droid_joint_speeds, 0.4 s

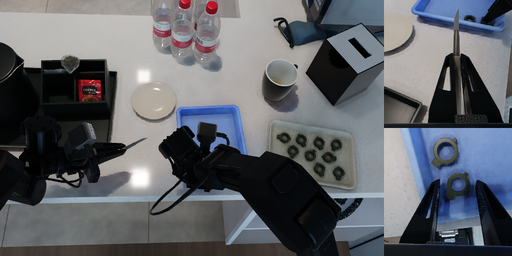R joints 41 126 -79 23 -23 48, 358 -89 31, 45 -7 -89, -18 -98 -1, 37. L joints -15 122 -41 -55 -51 23, 380 95 89, 33 -89 -30, -94 -34 0, 8. Camera 11 6 885, 47 -9 -88, -4 -100 8

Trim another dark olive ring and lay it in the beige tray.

[0.00, 0.04, 0.07, -0.12, 0.00, 0.00, 0.63, 0.00, 0.00, 0.00, 0.00, 0.00, 0.00, 1.00]
